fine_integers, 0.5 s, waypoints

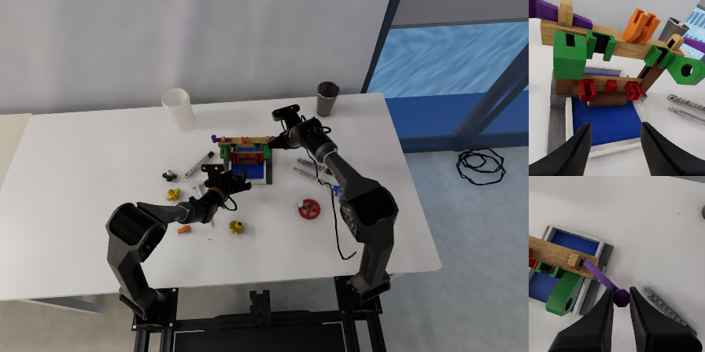R 456 -126 174, 50 15 -85, 29 -96 0, 16. L 389 47 89, 78 -42 -46, -30 -90 32, 50. Camera -124 -39 979, 49 0 -87, -5 -100 -3
45612,-12556,17357,-29147,-4355,-8313,1558,38860,4743,8886,23633,-1488,12966,5003

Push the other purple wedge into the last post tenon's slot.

45570,-12078,16597,-29265,-4248,-8118,0,38862,4745,8889,23637,-1502,12956,4998
